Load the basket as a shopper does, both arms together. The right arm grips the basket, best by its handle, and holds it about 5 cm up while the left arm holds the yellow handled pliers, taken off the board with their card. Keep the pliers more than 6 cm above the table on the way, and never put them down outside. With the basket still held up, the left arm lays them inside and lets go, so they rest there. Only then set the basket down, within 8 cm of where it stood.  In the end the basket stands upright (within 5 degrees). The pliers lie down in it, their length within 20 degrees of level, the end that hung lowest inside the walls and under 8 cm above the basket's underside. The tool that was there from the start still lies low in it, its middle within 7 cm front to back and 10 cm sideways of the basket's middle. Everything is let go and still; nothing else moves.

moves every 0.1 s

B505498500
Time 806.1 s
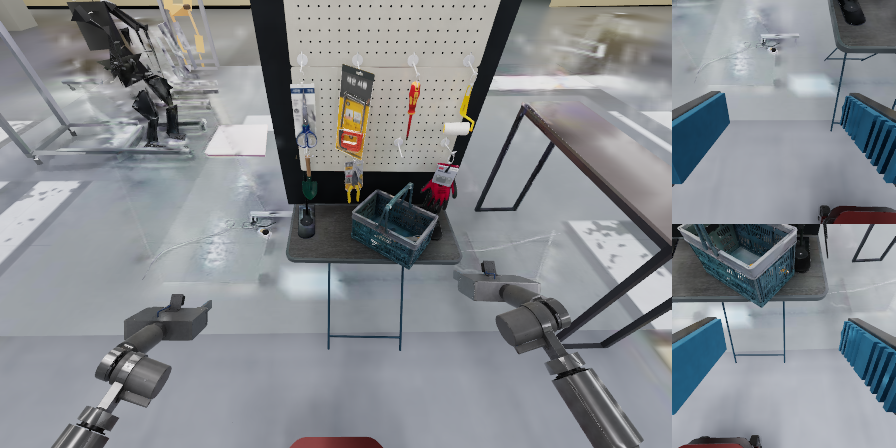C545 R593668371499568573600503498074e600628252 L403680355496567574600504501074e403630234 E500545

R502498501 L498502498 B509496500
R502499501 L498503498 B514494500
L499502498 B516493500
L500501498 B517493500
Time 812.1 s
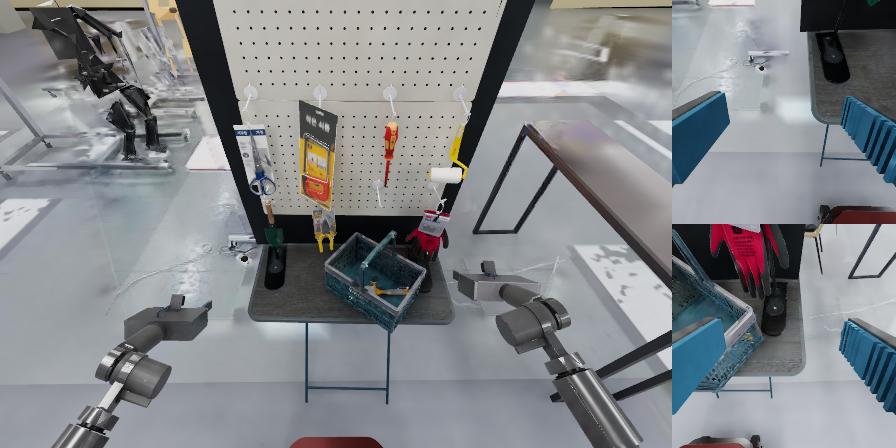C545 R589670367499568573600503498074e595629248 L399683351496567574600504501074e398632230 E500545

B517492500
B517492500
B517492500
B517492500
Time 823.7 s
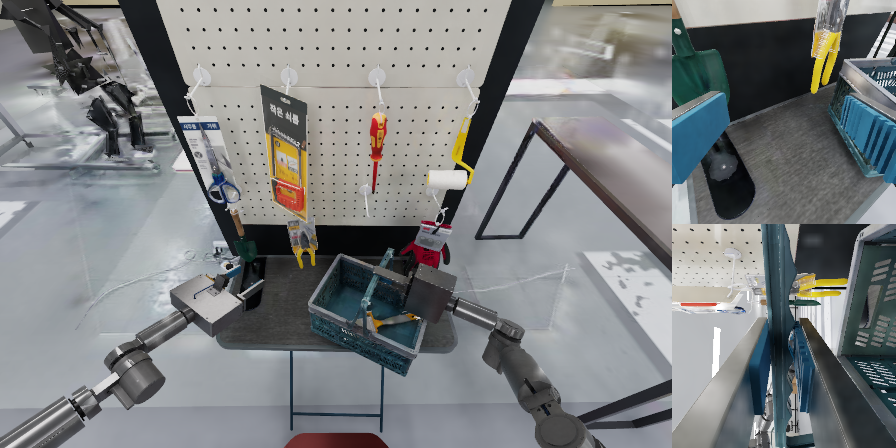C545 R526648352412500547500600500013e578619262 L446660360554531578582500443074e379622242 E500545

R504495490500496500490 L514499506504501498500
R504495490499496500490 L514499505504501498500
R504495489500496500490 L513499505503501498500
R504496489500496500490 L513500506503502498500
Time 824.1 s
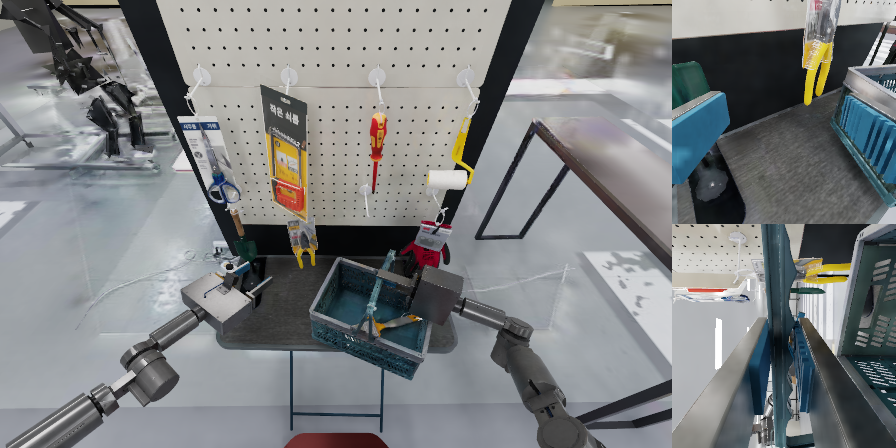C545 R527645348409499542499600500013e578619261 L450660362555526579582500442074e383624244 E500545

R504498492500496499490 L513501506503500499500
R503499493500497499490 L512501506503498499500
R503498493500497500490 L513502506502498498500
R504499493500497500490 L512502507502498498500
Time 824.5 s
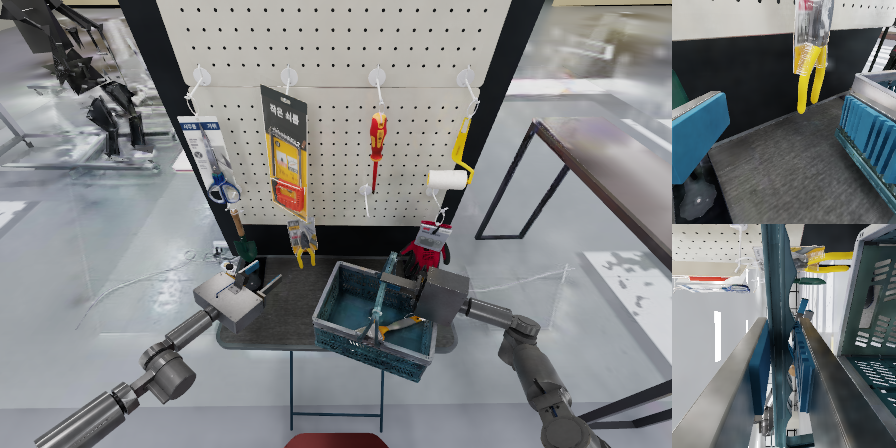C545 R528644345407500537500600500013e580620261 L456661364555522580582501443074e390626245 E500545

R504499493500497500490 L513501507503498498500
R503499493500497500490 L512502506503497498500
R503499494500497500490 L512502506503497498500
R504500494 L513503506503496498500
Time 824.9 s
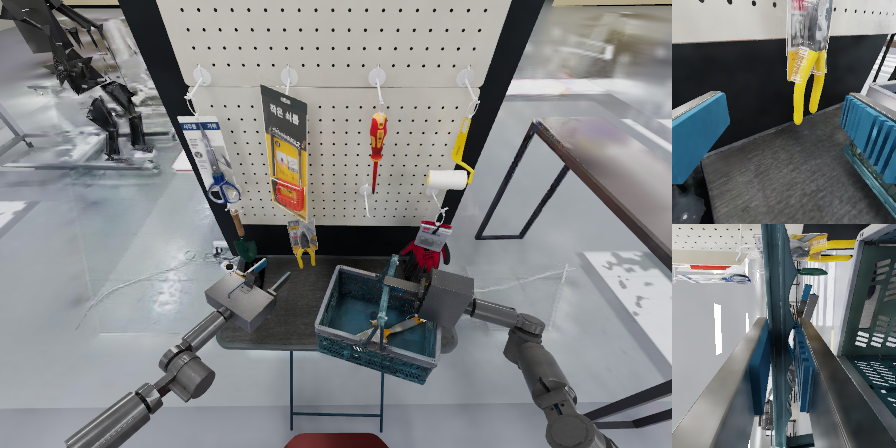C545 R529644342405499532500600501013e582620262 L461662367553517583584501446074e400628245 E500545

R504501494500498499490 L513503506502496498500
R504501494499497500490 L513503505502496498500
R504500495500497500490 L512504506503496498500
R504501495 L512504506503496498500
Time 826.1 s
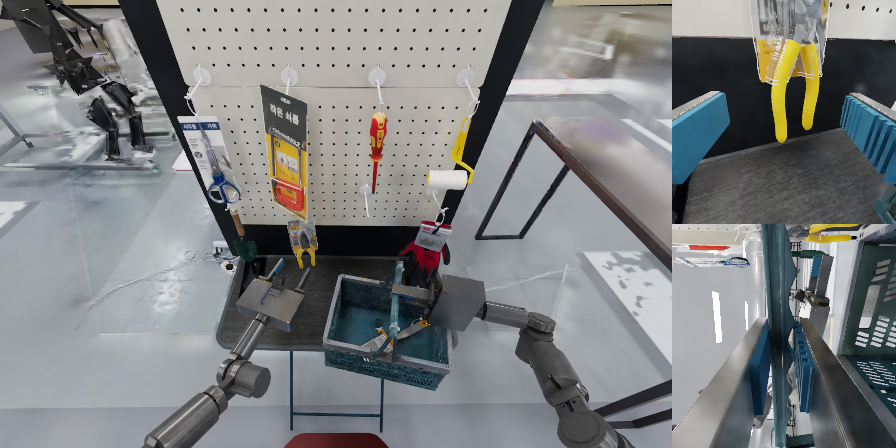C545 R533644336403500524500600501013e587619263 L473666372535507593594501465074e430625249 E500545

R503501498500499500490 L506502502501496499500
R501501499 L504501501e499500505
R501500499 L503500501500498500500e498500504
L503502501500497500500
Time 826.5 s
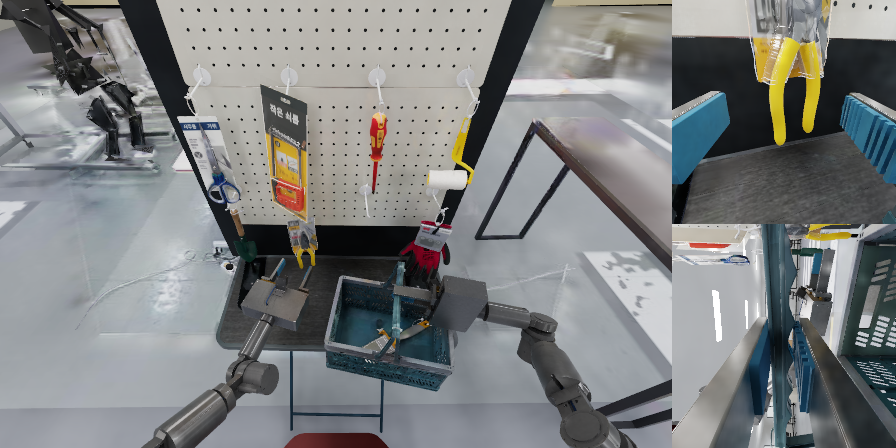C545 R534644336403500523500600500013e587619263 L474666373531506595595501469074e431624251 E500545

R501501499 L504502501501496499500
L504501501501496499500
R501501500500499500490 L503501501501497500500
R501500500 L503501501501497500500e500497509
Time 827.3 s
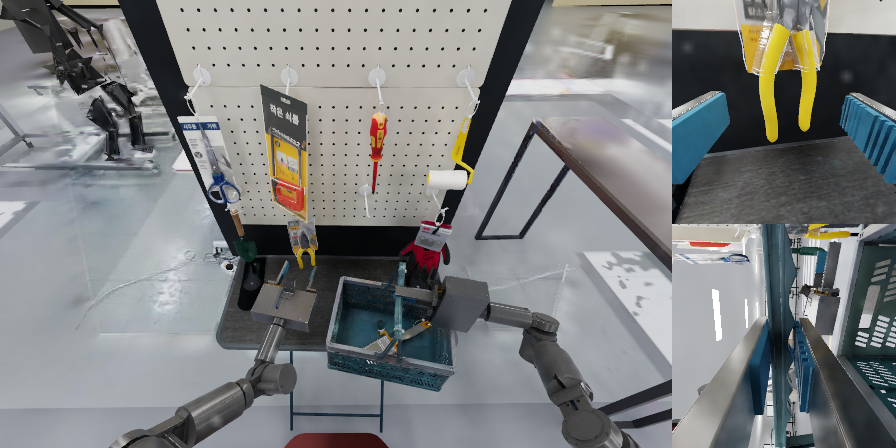C545 R535644335403500523500600500013e588619263 L477668373522505597598501478074e436619259 E500545

R501501499 L503501501501497499500
L501498502
Re501504500 L502502500500499500500e501499509
Re499505500 L502502501500498500500e501501508
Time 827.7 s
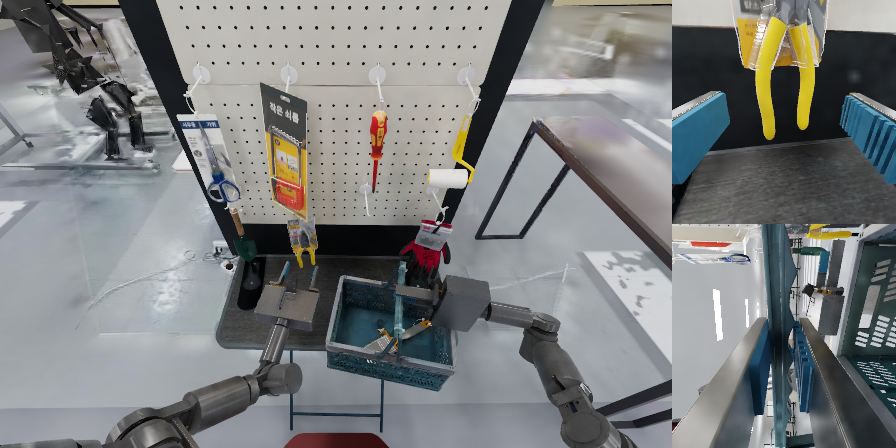C545 R535644339402500521500600500013e589621268 L477669376517504598599500483074e438617266 E500545

L503501501
L503502500
hold
hold
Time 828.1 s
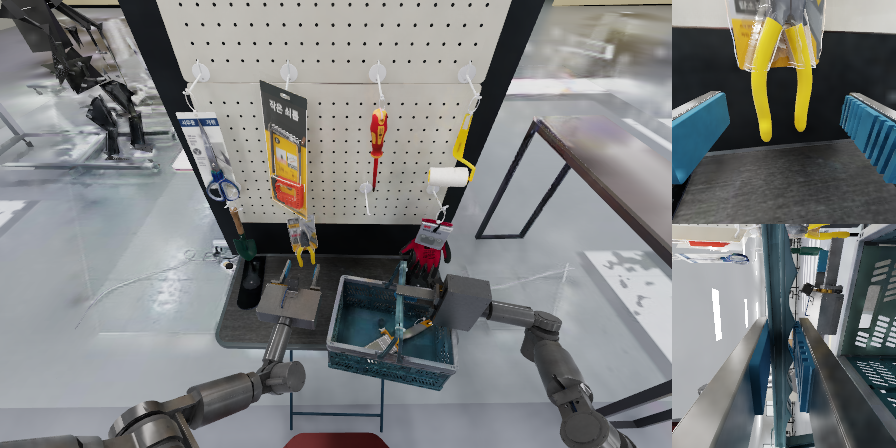C545 R535643339402500521500600501013e588621268 L478668376517504599599500483074e438616268 E500545

hold
hold
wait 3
L501500504
L501500508500498500500
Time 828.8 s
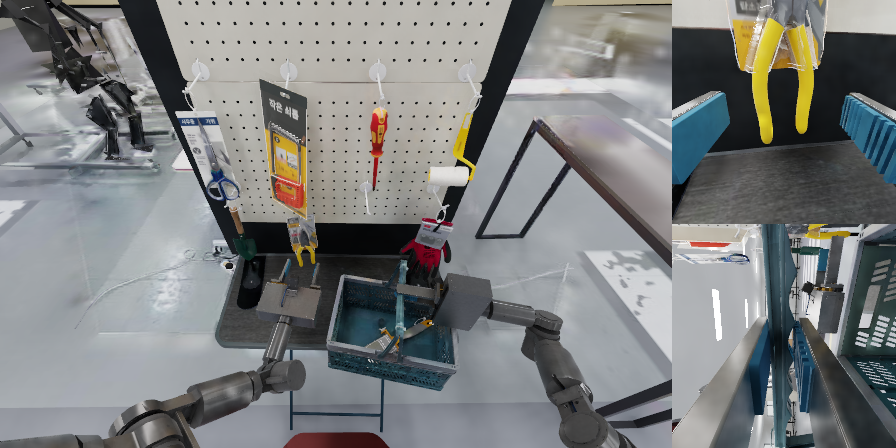C545 R535643339402500521500600500013e588621267 L477667377516504599599500484074e438616268 E500545

L501501510
L501502508500498500500
L501501508
R500498500 L501501507500498499500
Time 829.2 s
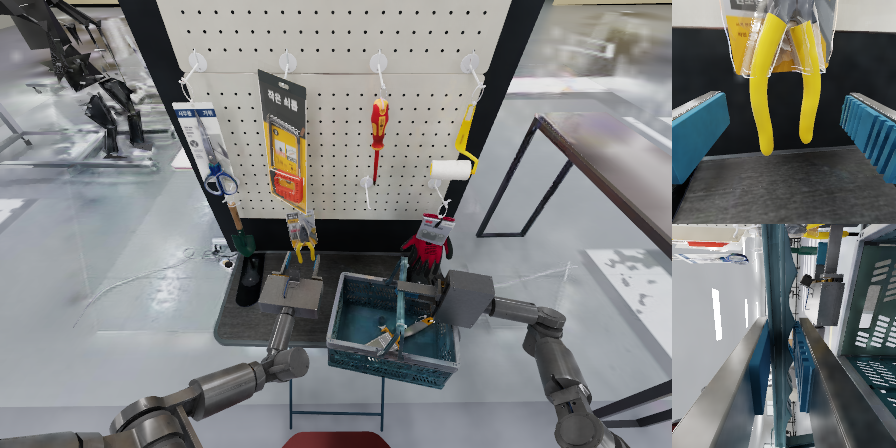C545 R534639338402500522500600500013e584621265 L477662380514503599599500486074e437615270 E500545

R500497500 L500501506
R500497500 L500501505500498500500e501498511
R500496500 L501500505e502495512
R500497500 L501500505
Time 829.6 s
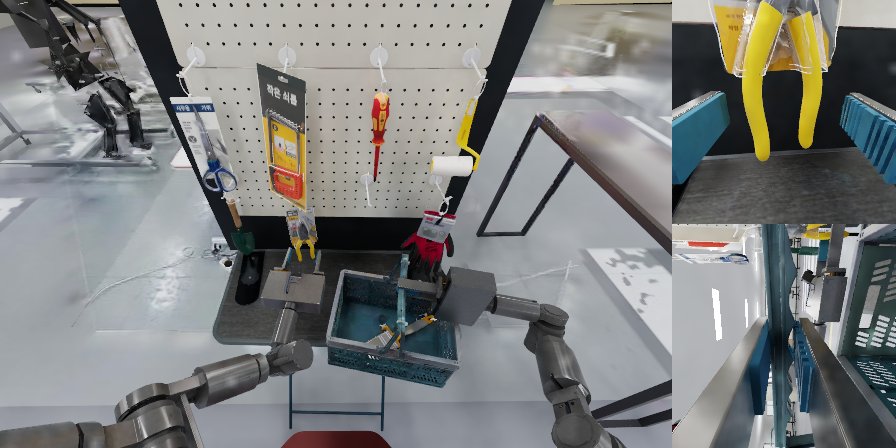C544 R535635340402500520500600500013e586619268 L479659383511504599599500489074e440611273 E500545

R500497499 L500499505
R500498500 L500501504500499500500
R500497500 L501500504
L501501503
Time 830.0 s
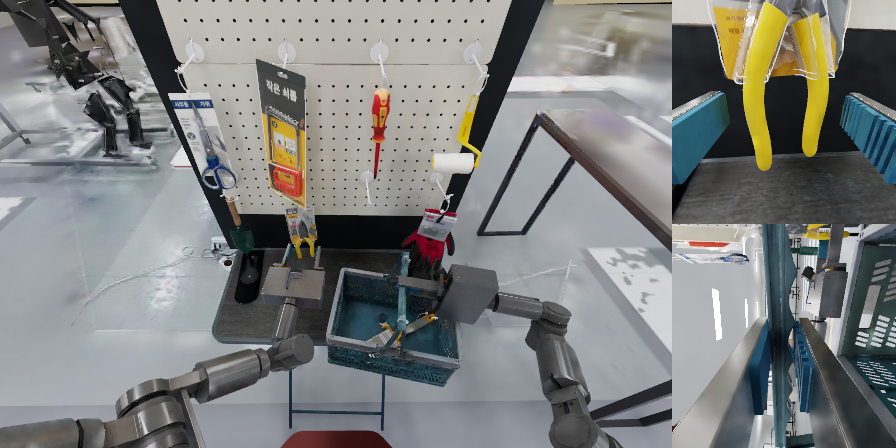C545 R533634337403500523500600500013e581620264 L477658384512504599599500488074e436612275 E500545

L500500503500499500500
L500500504
L500501504501499500500
L501500504
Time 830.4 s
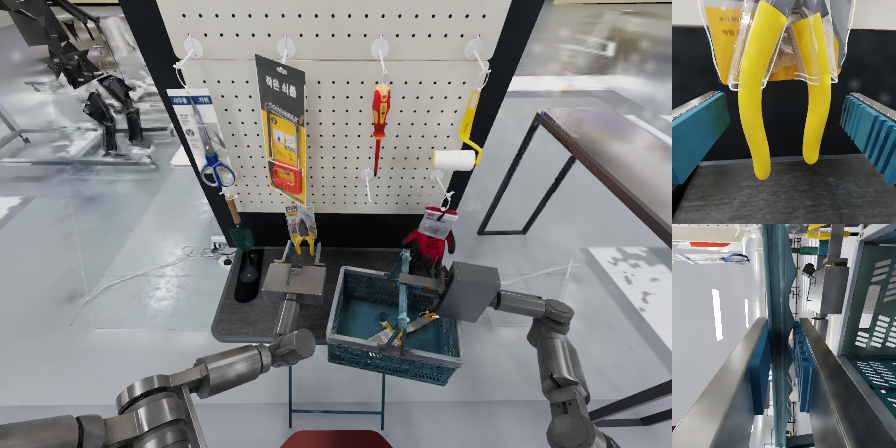C545 R533632337403500523500600500013e580620264 L478656386511503599599500489074e436611276 E500545

L501502503500499500500e501501505
L500500504
L500500504500499500500
R500498500 L500500502500499500460
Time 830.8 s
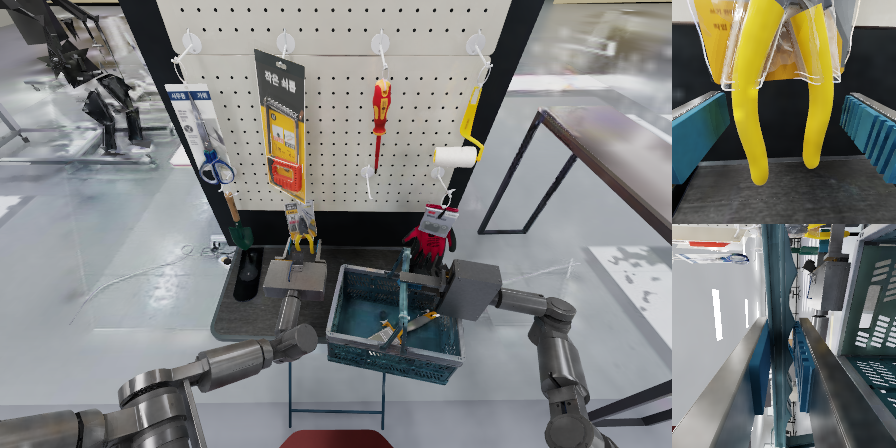C545 R536630339402500520500600500013e585619267 L480654387507504600600500493064e442608276 E500545

L500501500500499500460
L500501500500500500460
L500501500500500500460
L500500500500500500460
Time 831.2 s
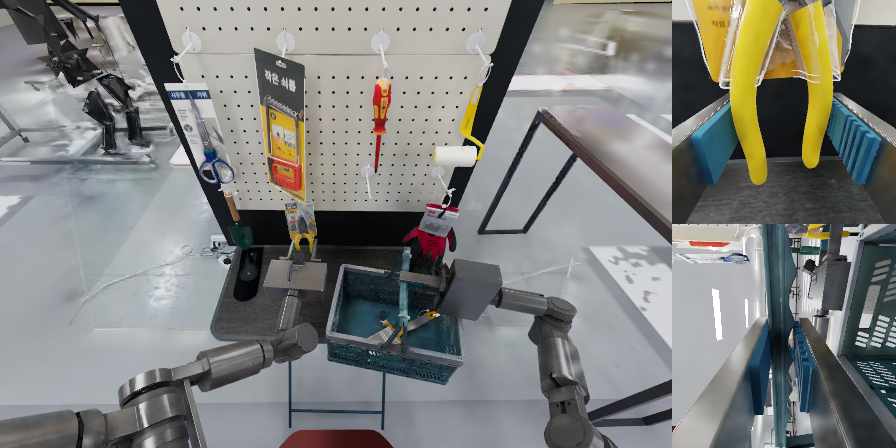C545 R536629339402500520500600500013e585619267 L480654387507504600600500493050e441609276 E500545

L500500500500500500460
hold
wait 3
L501496499500504500490
L502491498500508500490
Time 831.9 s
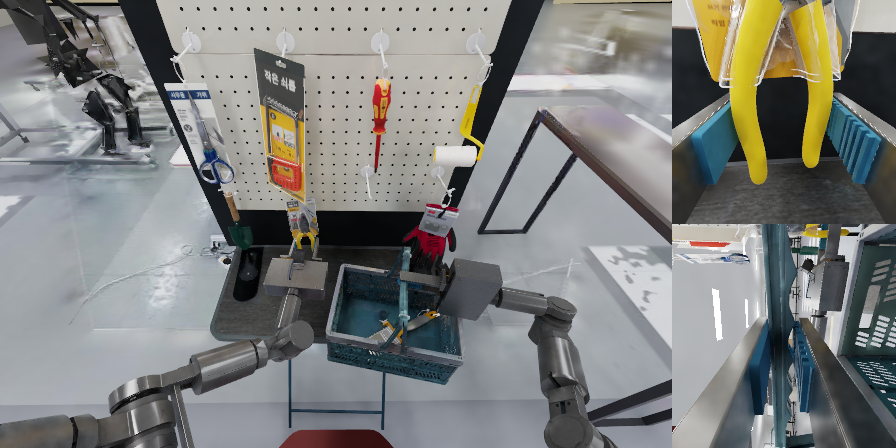C545 R536629339402500520500600500013e585619267 L481652387511504599599500489050e435612275 E500545

L500493494500512499490
L501495492500515500490
L501496493500516500490
L501499493500515500490e469507492
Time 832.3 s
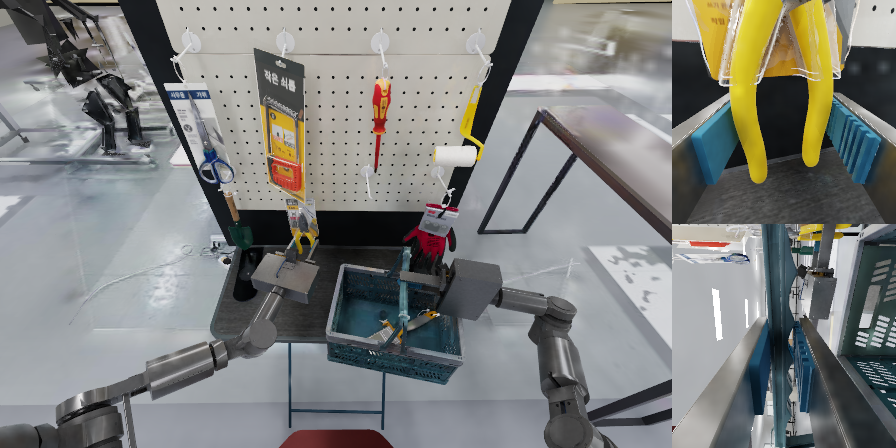C545 R536629339402500520500600500013e585619267 L482649384532503595595500468050e416617273 E500545

L502500491500514500490e476507490
L501501490500513500490
L501500490500511501490
L500500490500510501490e483501496
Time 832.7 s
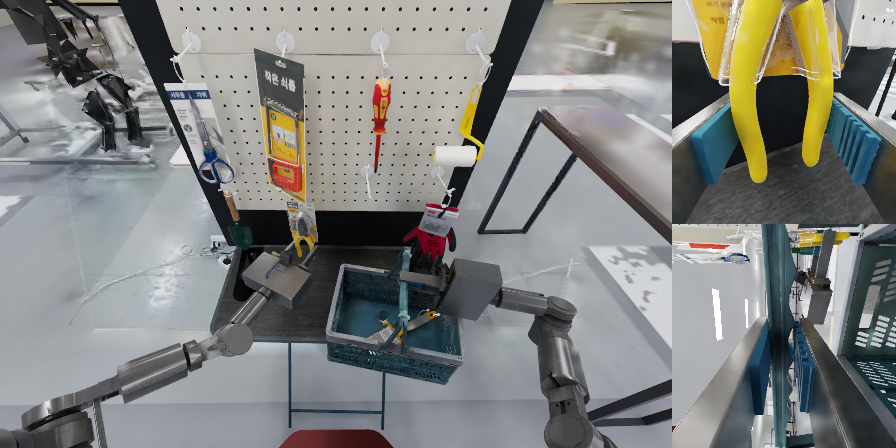C545 R536629339402500520500600500013e585619267 L483649380549504587587500451050e407618271 E500545

L498501492500505500490e492505491
L496502494
L496507498
L496512501
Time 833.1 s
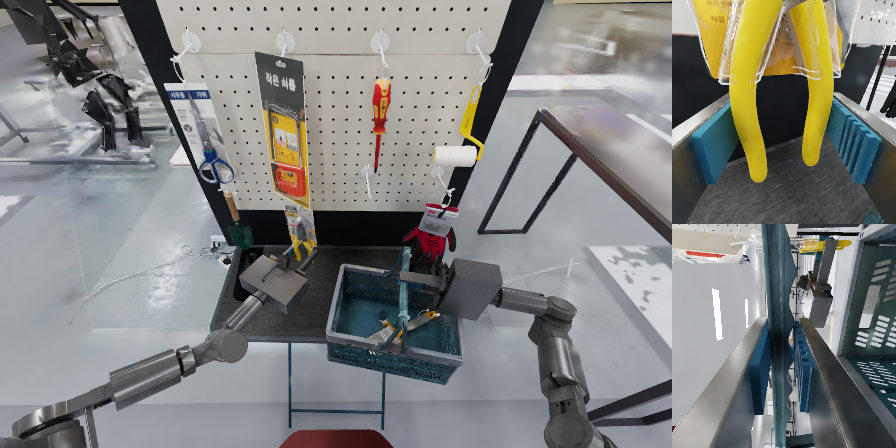C545 R536629339402500520500600500013e585619267 L481652378551504586586500449050e405619269 E500545

L498512502501504500490
L498512502500507500490e502494511
L497511504501508501490e505493511
L496512504501508500490
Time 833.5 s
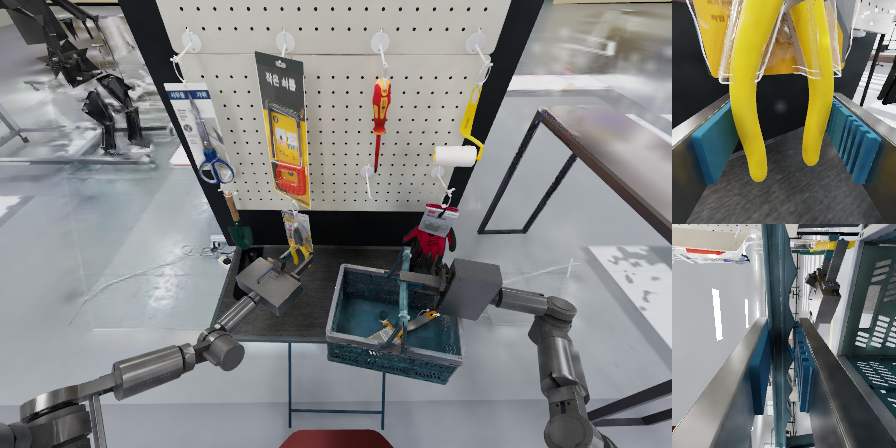C545 R536629339402500520500600500013e585619267 L479657379557504582582499443050e406616273 E500545

L499509503501508500490
R498500500 L497504496499505502490
R495500500 L497498490497503503490e475510483
R494500501 L493501487496502503490e474512477
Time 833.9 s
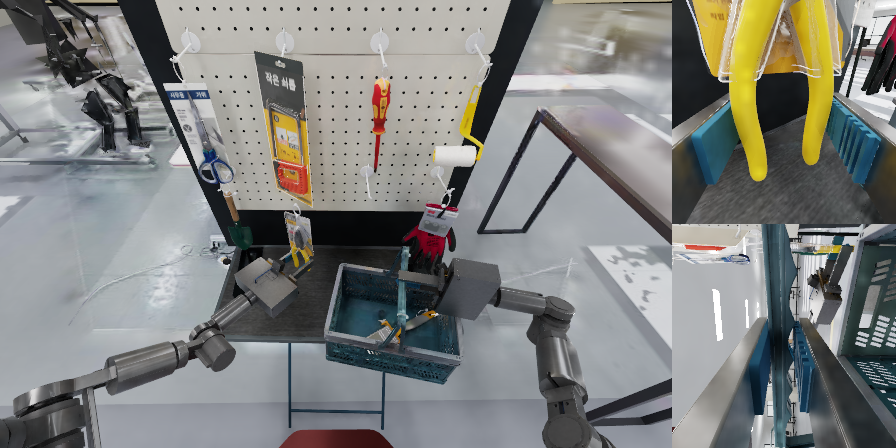C545 R535629339402499520499600500013e584619267 L480659376565508576576500435050e403615274 E500545

R494500501 L491502488496502504490
R493500500 L492501487495502504490
R493500500499499500490 L492500487495502503490
R495501501 L494500490496502502490
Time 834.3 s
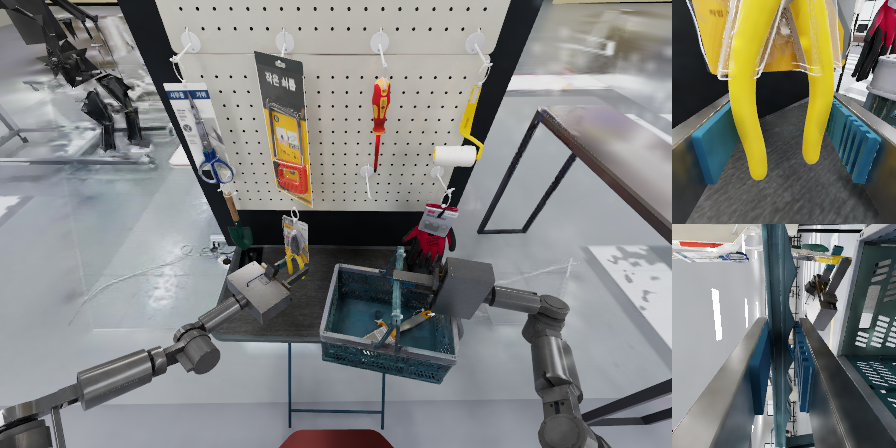C545 R533628339402500519500600500013e582619267 L477659371567516573574500433050e394617267 E500545

R495501501 L494500490494503505490
R494500500 L493498489492503507490e485502486
R494500500 L491497489491503507490e487502488
R493500501 L492497489491504509490
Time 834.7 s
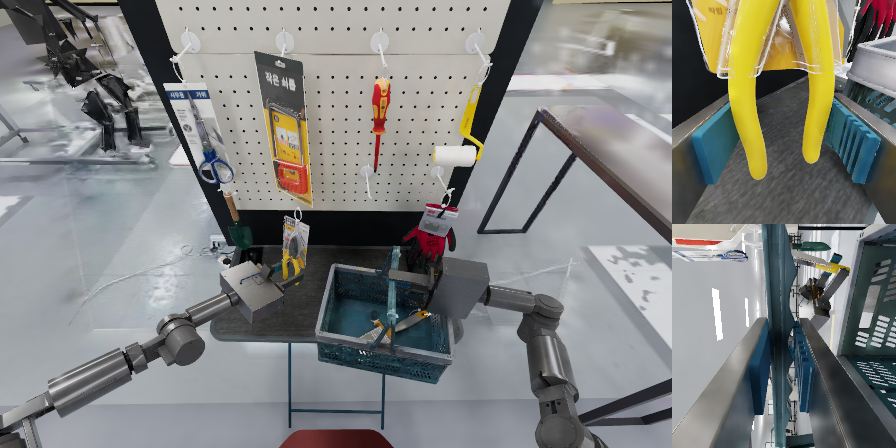C545 R530628339402500519499600499013e581619267 L474659366568532566570499429050e388617264 E500545

R493500501 L492496489491505510490
R494501500 L493496491492504508490e485489508
R493500500 L493496491494505510490e482483515
R491500501 L493495490496508513490
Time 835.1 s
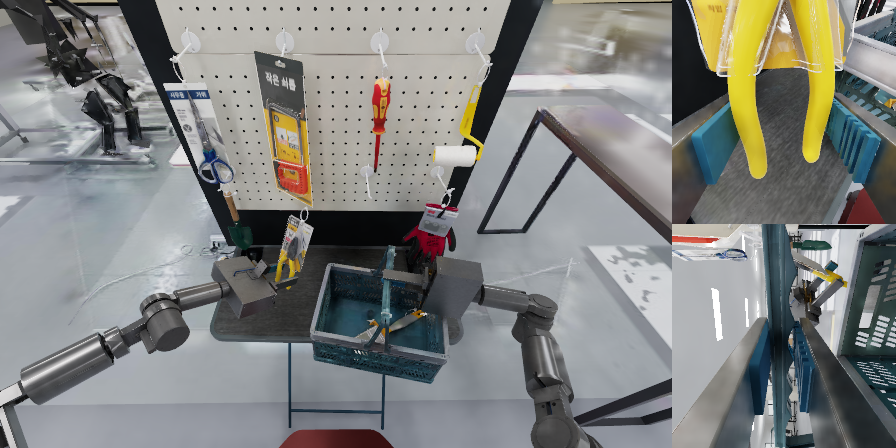C545 R528628340402500519499600500013e580619267 L471657362567546558566500425050e383613266 E500545

R491500501 L493494491495510514490
R492501500 L494494491495510515490
R492500500e501503496 L494493492496510515490e499480522
R492500501e501503497 L494494492496511515490e506484520
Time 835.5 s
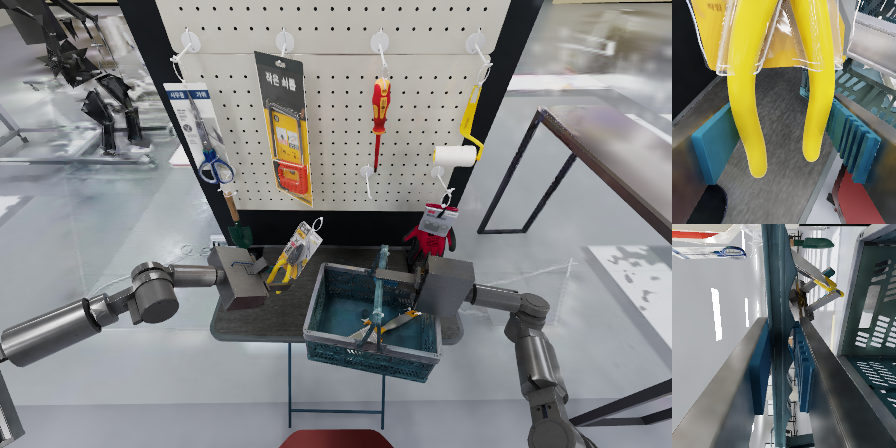C545 R524628340402500519499600500013e578619266 L468656358562565544552508415050e378602276 E500545

R493501501 L495494493495511515490
R493501501 L496493494496511515490
R493500500 L497493495497511515490e518488519
R493500500 L497494495496511514490e523494517
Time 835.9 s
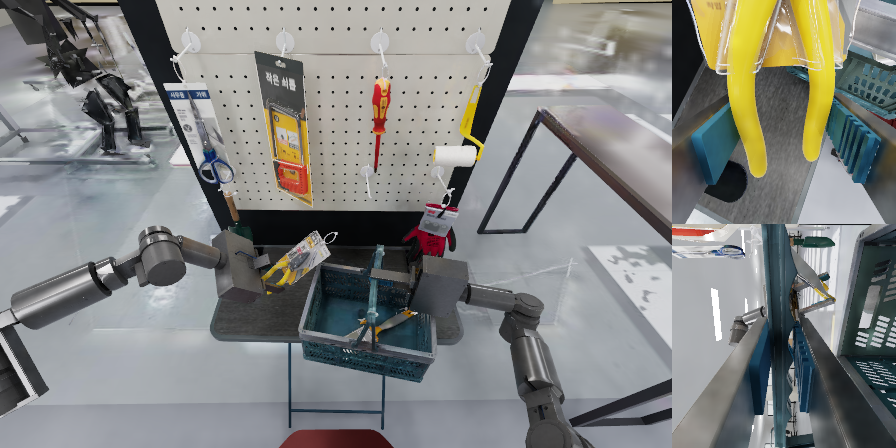C545 R521628340402500519500600500013e577619265 L466654354550582528532512406050e384594287 E500545

R492501501 L497494494496511514490
R492501501 L496493494496511515490
R492500501 L497494495496511515490e529489517
R491500500 L497494495497512515490e533494514
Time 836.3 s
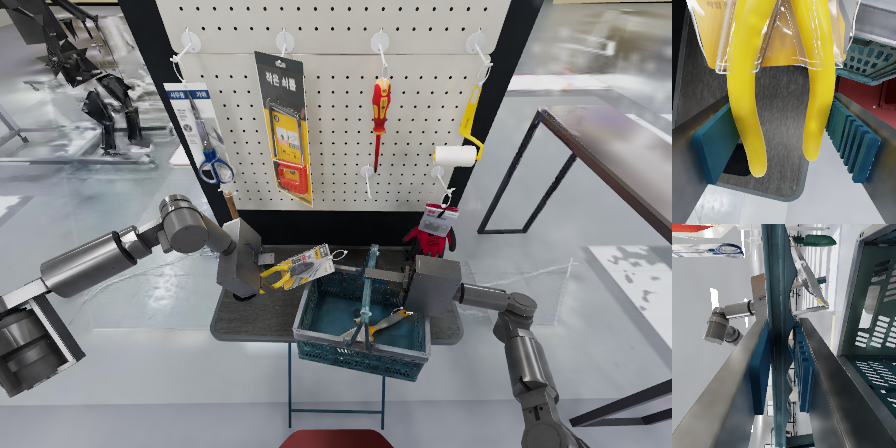C545 R517628340402500520500600500013e575619265 L464652352533593515513511401050e394588294 E500545

R489500500 L498495494497511515490
R489500501e501502497 L498494495496511515490
R488500501e501503497 L497494495496511515490
R487501501 L498494495497511515490e538493506
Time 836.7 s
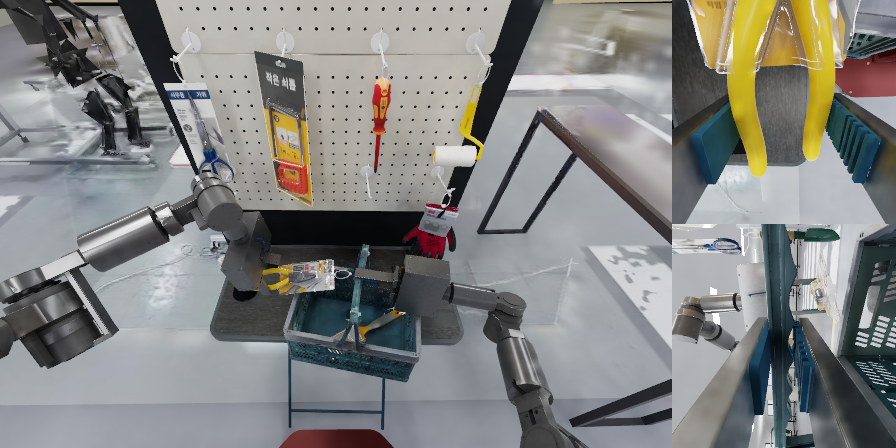C545 R512628340402500519500600499013e574619264 L462649350513599506494507400050e407582300 E500545

R486501501 L498495496498509513490e537500502
R486500501 L500496496497507510490
R487500501 L499497496498507510490
R486500501 L500498498499504507490
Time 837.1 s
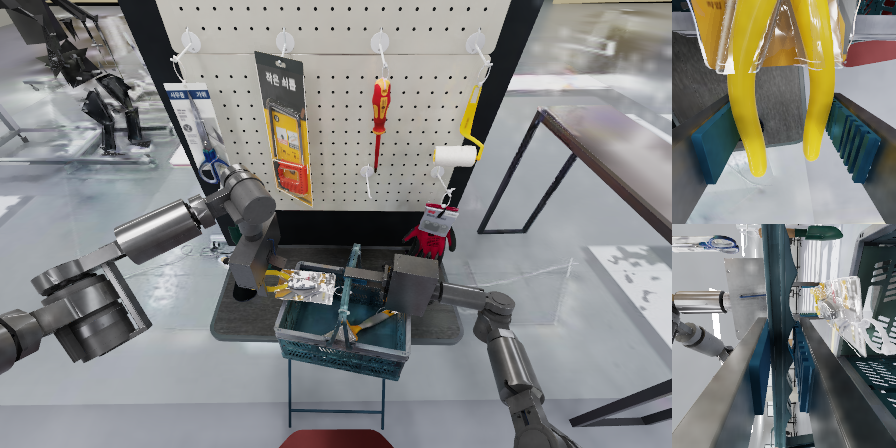C545 R507628341402500520500600500013e572618264 L462648348498600501482501402050e419580301 E500545

R486501501 L502500499500501504490e516505497
R486500501e500501498 L502501499500500503490e514508495
R487500501e501502498 L502501498500501503490
R489500501 L501500499
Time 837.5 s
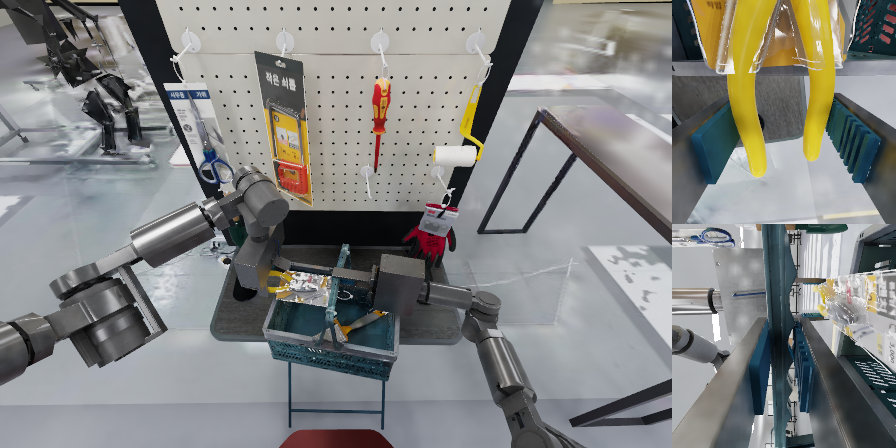C545 R501629341402500519500600499013e571618263 L462649348494600502481500402050e424580301 E500545

R491501500 L501501499500500502490
R492500500 L502501499
R492500501 L503501500
R492500501 L502502500500500501490e508504497
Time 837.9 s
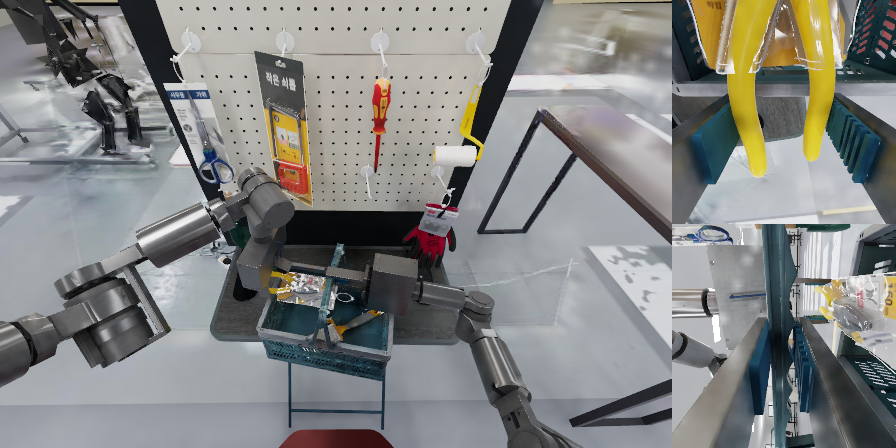C545 R498629341402500519500600499013e570618263 L462649348491600502480500402050e426580300 E500545

R493500500 L502501500e509505496
R494501500e504503499 L503501499500500501490
R494501500e506503499 L502501500
R495500501 L502501500
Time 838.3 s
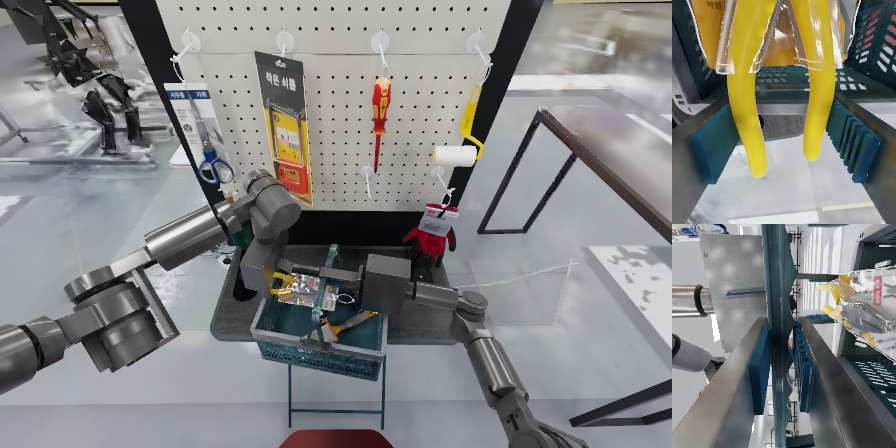C545 R495629341402500519500600499013e570618263 L463650347490599501480499402050e428581300 E500545

R495500501 L502501500501499501490
R496500501 L502501499
R496500500 L501501499
R497500500 L501501500
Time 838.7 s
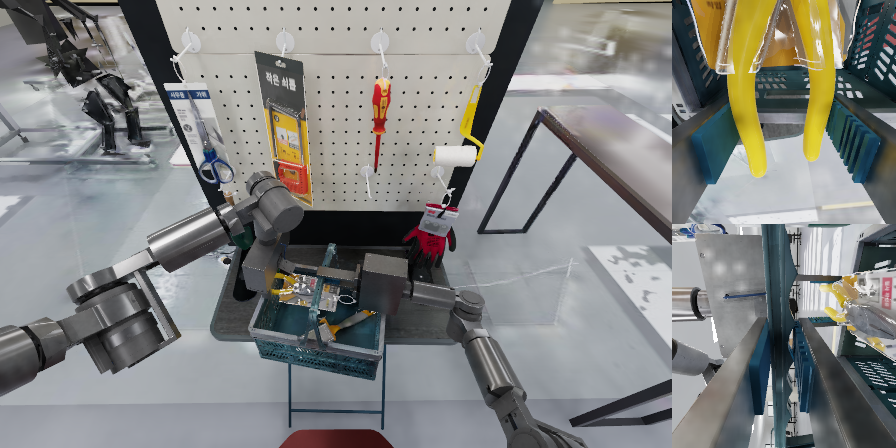C545 R493629341402500519500600499013e570618263 L464650347489599502481500402050e429581299 E500545

R497501500 L501501500
R496501501e505503500 L501501500
R496500501e506503500 L501501500500500501490
R497500500 L501501500
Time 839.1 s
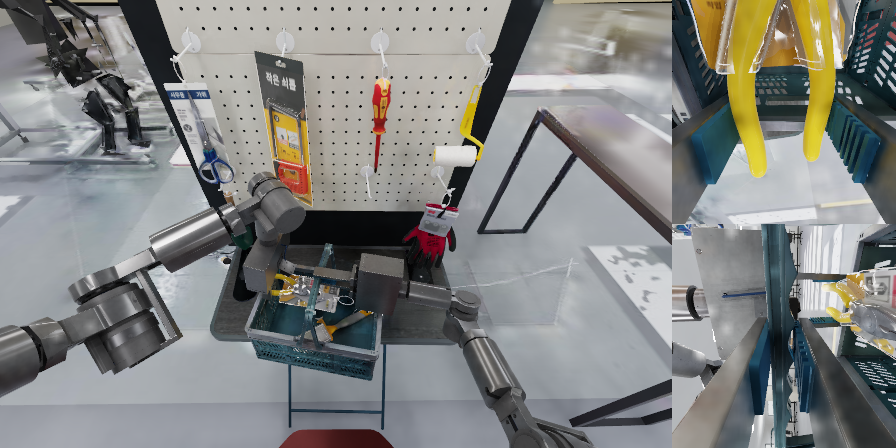C545 R491629341402500519500600499013e571618264 L464650347488599502481499402050e430581299 E500545

R497500500 L502501500
R497501500 L502501500
R497501501 L501501500500500501490
R497500501 L501502499
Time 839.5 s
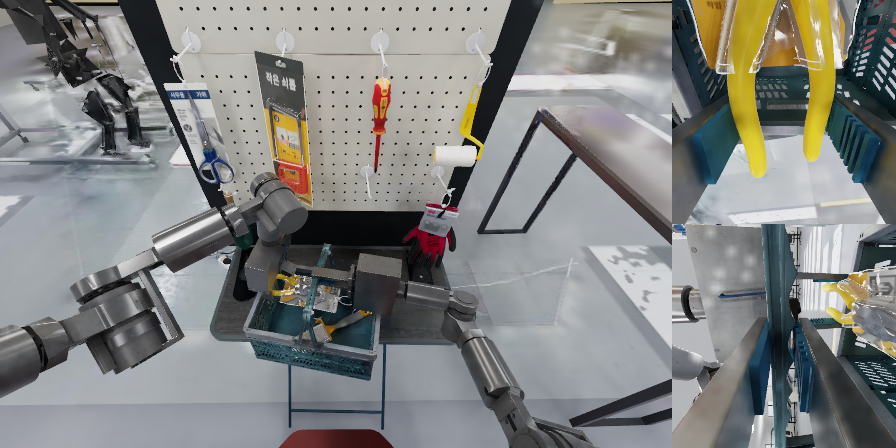C545 R490629341402500519500600499013e570618264 L464650347487599502481499402050e431581299 E500545

R498500500
hold
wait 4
L504503497
L508506493500500498490
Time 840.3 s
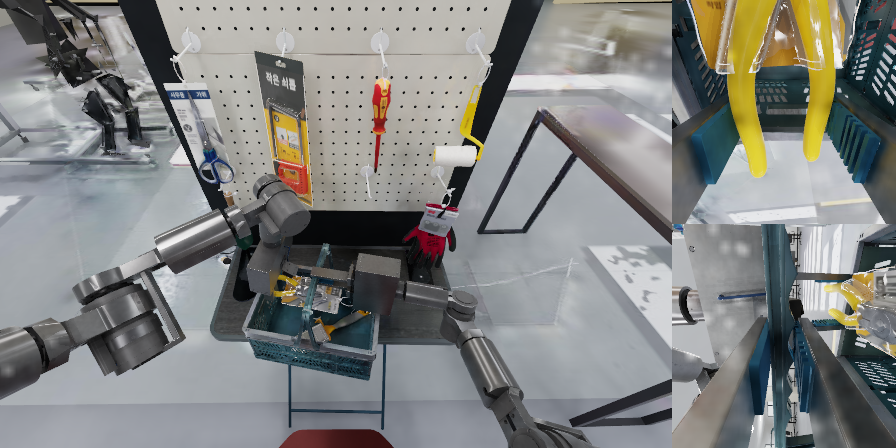C545 R490629341402500519500600499013e570618264 L466651346488599502481500402050e431581299 E500545

L509508491
L508508491500500498490
L506510494499500497490
L504513497499500496490
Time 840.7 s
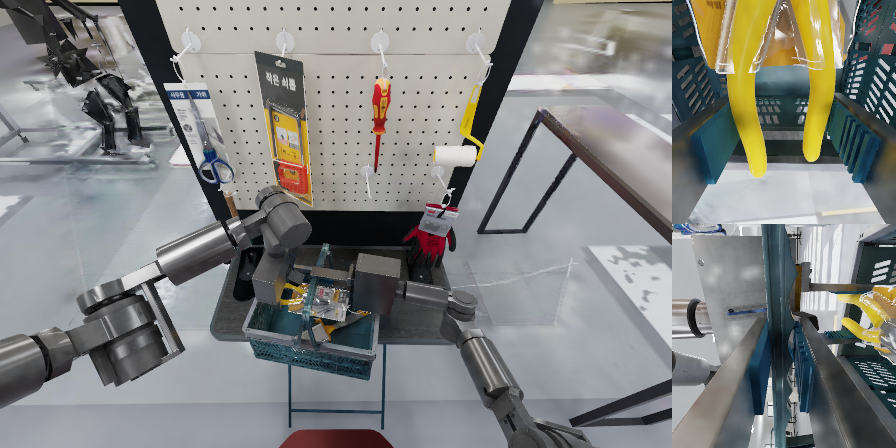C545 R490629341402500519500600499013e570618264 L469655343492600502481500402050e430585297 E500545

L503514498499500496490
L502514499499500496490
L501514500499500496490
L501515499499500496490
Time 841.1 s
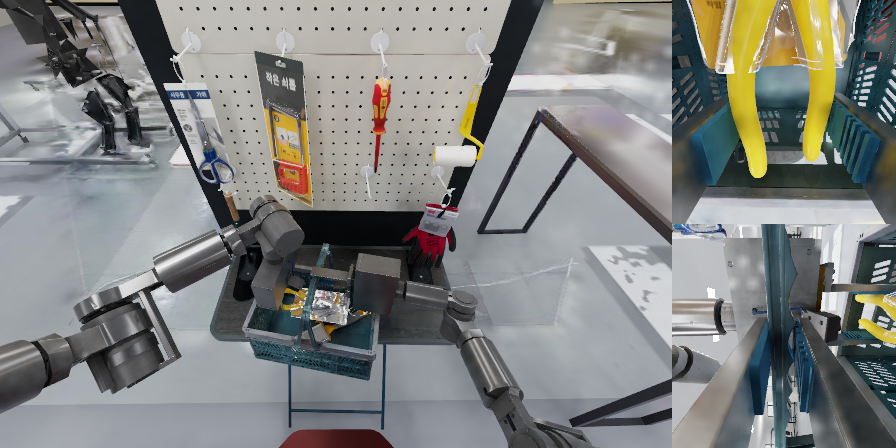C545 R490629341402500519500600499013e570618264 L470661343498600501481500402050e428589296 E500545

L501515499499500496490
L501514499499500496490
L501514500499500496490
L501514500499500496490
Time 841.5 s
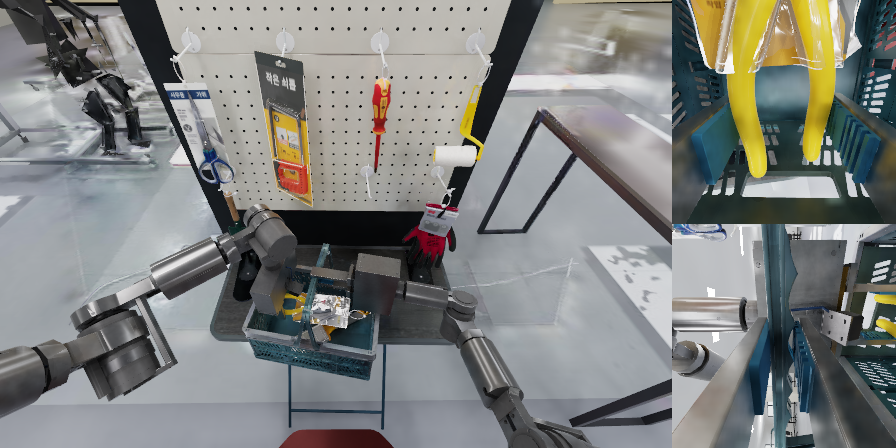C545 R490629341402500519500600499013e570618264 L470666343503600500481500402050e426591295 E500545

L501514499
L500515499
L500515500
L500514500500500499490
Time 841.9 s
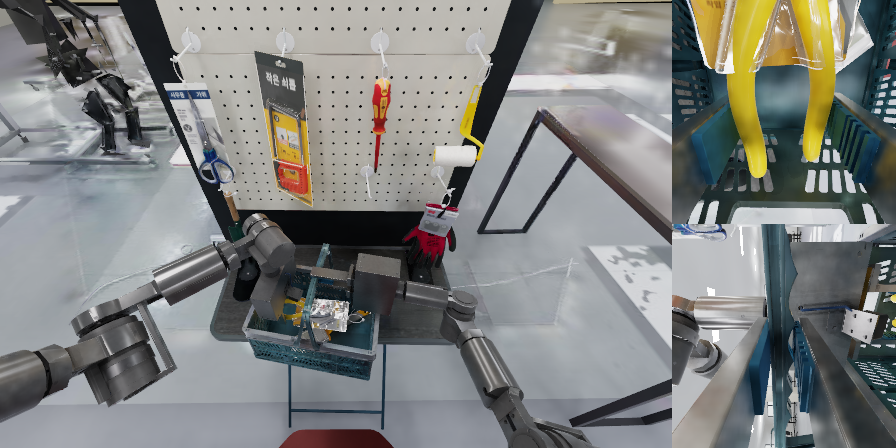C545 R490629341402500519500600499013e570618264 L470672343505600499481500402050e426593294 E500545

L501514500
L500514500
L500512500
L501511500499500499490
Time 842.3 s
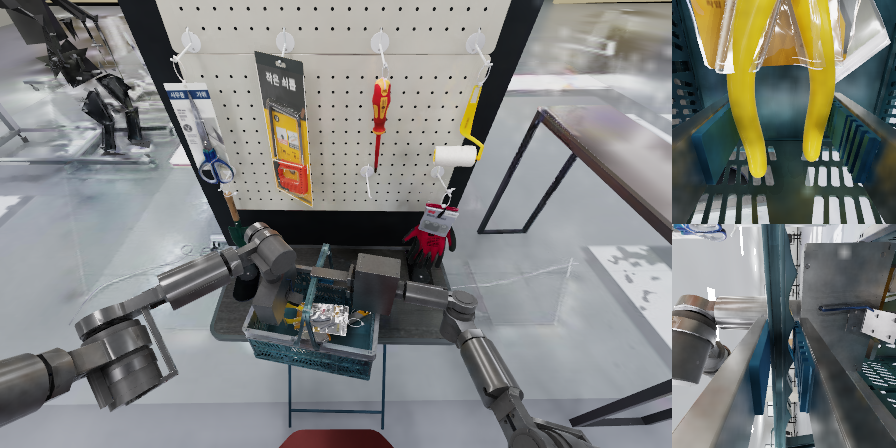C545 R490629341402500519500600499013e570618264 L470679343506600499481500402050e427594293 E500545

L501509500
L500508500
L500508500
L500508500
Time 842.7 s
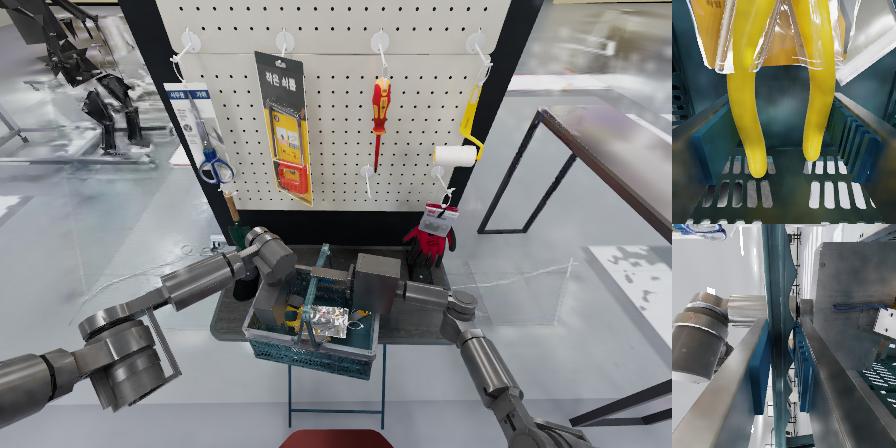C545 R490629341402500519500600499013e570618264 L470682343507600498482499402050e428594293 E500545

L501507500
L501506500
L500506500
L500505500500500499490
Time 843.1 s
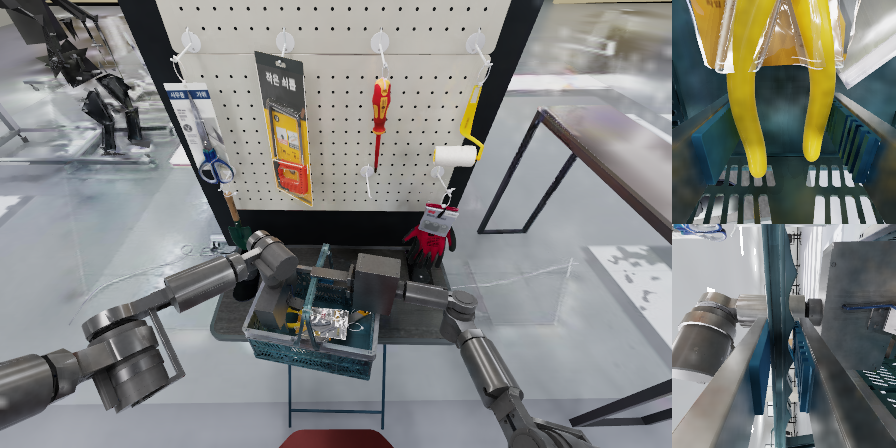C545 R490629341402500519500600499013e570618264 L470685343507600498481500402050e429594293 E500545

L500505500
L500505500
L500504499
L500503500
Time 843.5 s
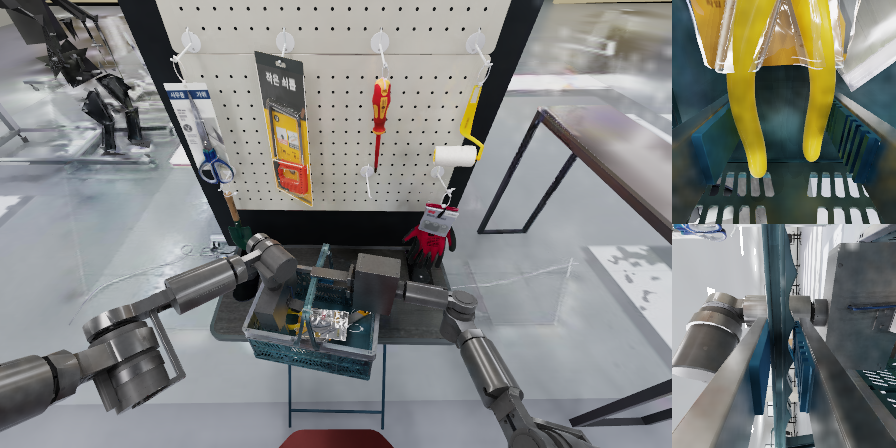C545 R490629341402500519500600499013e570618264 L470686343507600498482500402050e430594293 E500545

L500503500
L501503500
L501504500
L500504500
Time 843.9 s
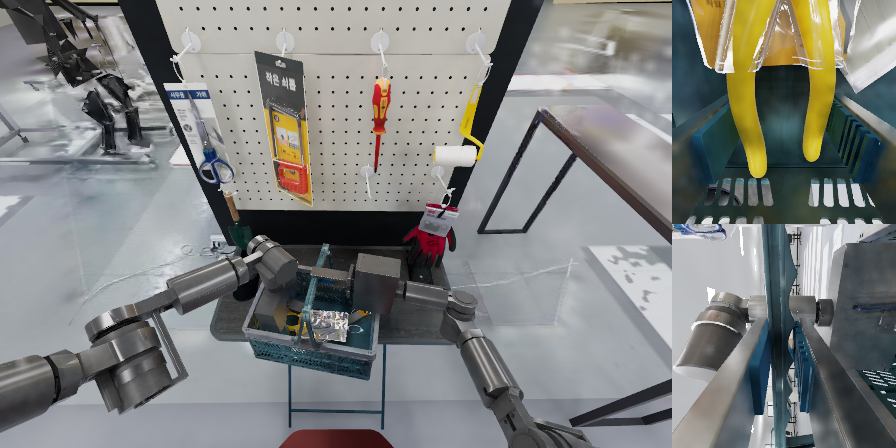C545 R490629341402500519500600499013e570618264 L470688343508600498482500402050e431594292 E500545

L500503500
L500503500
L500504500
L500504500
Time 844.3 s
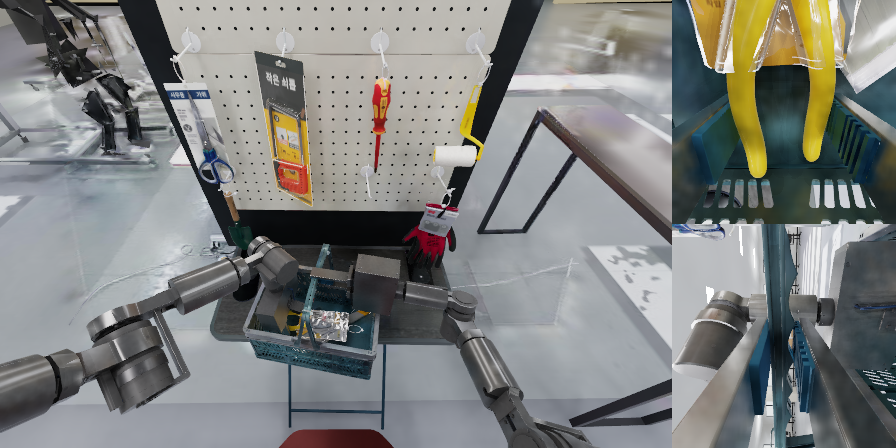C545 R490629341402501519501600500013e570618264 L471689343508600499481500402050e431594293 E500545

L500502500
hold
hold
hold
hold
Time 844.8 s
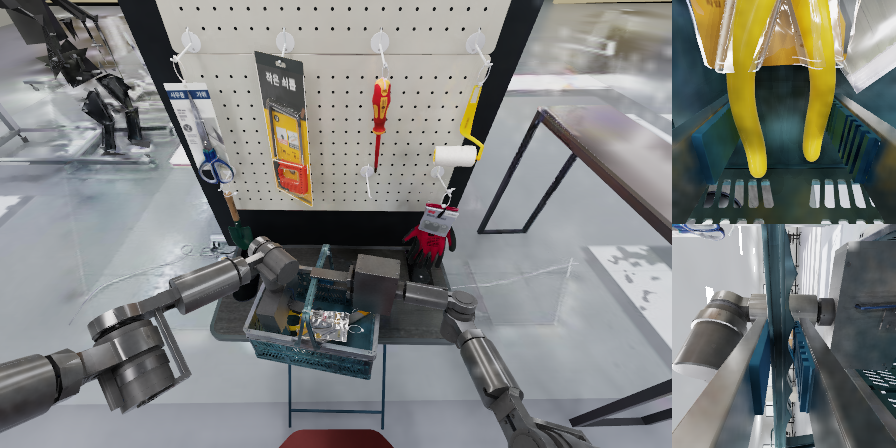C545 R490629341402501519501600500013e570618264 L471689343508600499481500402050e432594293 E500545

L500501500500500499516
L500501500500500499516
L500501500500500500511
hold
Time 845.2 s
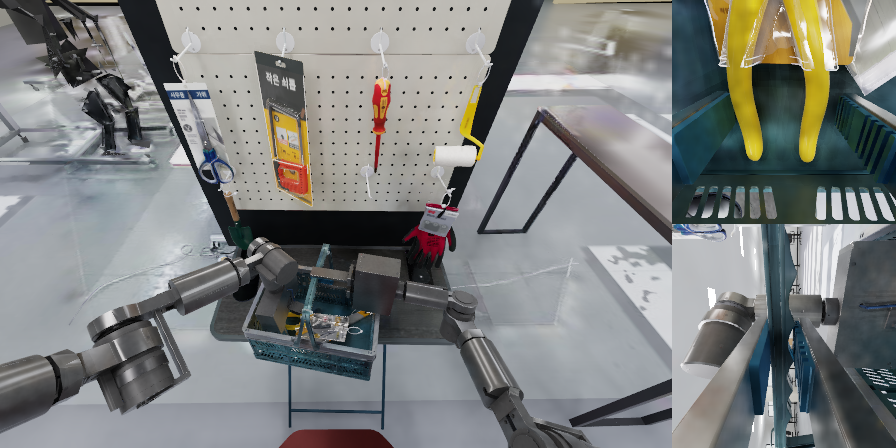C545 R490629341402500519500600499013e570618264 L470689343508600498481500402067e431594292 E500545

hold
hold
L500494500
L499488500
